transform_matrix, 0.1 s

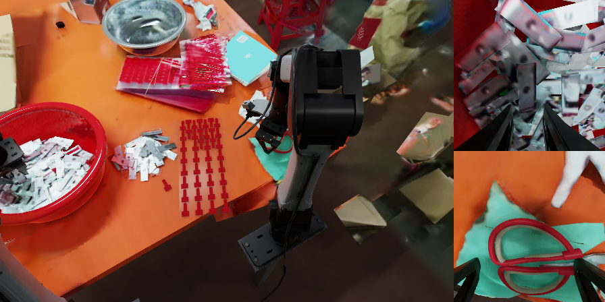R 234 -365 27, -5 5 -100, 46 -89 -6, 98. L 431 277 73, 9 2 -100, 21 -98 0, 34. Camera -117 -1 706, 47 -27 -84, -49 -87 1
right matrix: 0.889 0.457 -0.046 0.234 0.458 -0.888 0.047 -0.365 -0.019 -0.062 -0.998 0.027; gripper: 0.098
left matrix: 0.973 0.215 0.086 0.431 0.214 -0.977 0.015 0.277 0.087 0.004 -0.996 0.073; gripper: 0.034

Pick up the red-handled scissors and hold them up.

right matrix: 0.888 0.459 -0.029 0.241 0.460 -0.887 0.030 -0.367 -0.012 -0.041 -0.999 0.017
left matrix: 0.972 0.220 0.079 0.430 0.219 -0.975 0.020 0.277 0.082 -0.002 -0.997 0.071
